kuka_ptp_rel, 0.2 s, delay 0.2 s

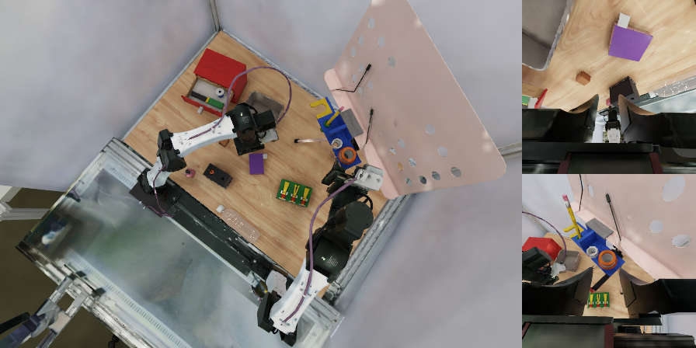R joints 7 83 107 -38 -10 -2, 411 -226 434, 93 28 -25, 29 -96 0, 53. L joints -32 126 126 -89 3 5, 329 97 144, -2 -6 -100, -60 -80 5, 39. Camera 170 -107 1087, 13 8 -99, 60 -80 1

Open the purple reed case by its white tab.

R: GRIP(51.6)
L: PTP_REL {A1 -1.57, A2 5.31, A3 6.84, A4 -0.10, A5 -0.34, A6 1.36}
L: GRIP(38.1)
